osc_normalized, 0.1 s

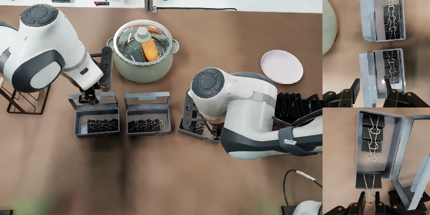R 298 -240 126, 13 -35 -93, 97 -16 19, 20. L 387 182 177, 7 -10 -99, -100 1 -7, 48. Camera -8 2 863, 45 -4 -89, -2 -100 4

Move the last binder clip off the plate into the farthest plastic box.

[0.000, 0.000, 0.000, 0.000, 0.000, 0.000, 1.00, 0.015, 0.081, 0.003, 0.016, 0.010, 0.021, -0.08]
